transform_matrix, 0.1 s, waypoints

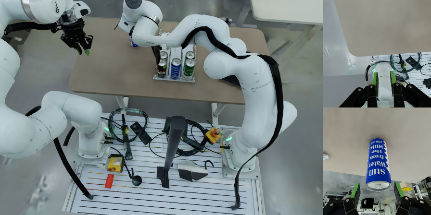R 583 255 135, 52 18 -83, -34 94 0, 70. L 264 420 253, -7 0 -100, 0 -100 0, 29. Camera -305 16 907, 43 3 -90, 8 -100 1
right matrix: -0.784 -0.340 0.519 0.583 -0.287 0.940 0.183 0.255 -0.550 -0.005 -0.835 0.135; gripper: 0.070
left matrix: 0.997 -0.005 -0.074 0.264 -0.005 -1.000 0.000 0.420 -0.074 0.001 -0.997 0.253; gripper: 0.029

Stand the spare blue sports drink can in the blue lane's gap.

right matrix: -0.783 -0.332 0.526 0.586 -0.279 0.943 0.179 0.257 -0.556 -0.007 -0.831 0.116
left matrix: 0.997 -0.011 -0.070 0.264 -0.011 -1.000 0.003 0.420 -0.070 -0.003 -0.998 0.253; gripper: 0.030
